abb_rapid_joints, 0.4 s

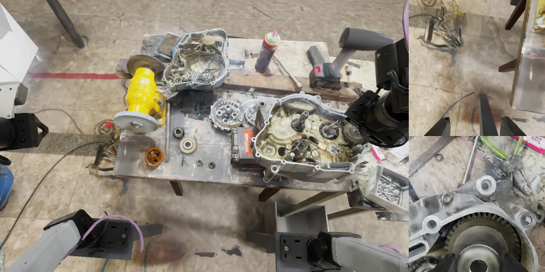R joints 2 82 84 -77 18 44, 287 -350 243, 25 -31 -92, -69 -72 5, 28. L joints 26 63 72 -75 7 15, 216 394 251, 40 6 -91, 17 -99 0, 30. Camera 51 3 723, 35 2 -93, 7 -100 0
T_ROB_R: MoveAbsJ [2.4,82.1,83.5,-77.2,18.5,43.5], vmax, fine, tool0;
T_ROB_R: g_MoveTo 27.7;
T_ROB_L: MoveAbsJ [25.8,63.5,71.8,-75.3,6.7,15.0], vmax, fine, tool0;
T_ROB_L: g_MoveTo 30.2;

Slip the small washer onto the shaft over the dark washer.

T_ROB_R: MoveAbsJ [1.8,83.5,82.1,-77.2,18.4,43.3], vmax, fine, tool0;
T_ROB_R: g_MoveTo 0.0;
T_ROB_L: g_MoveTo 30.8;
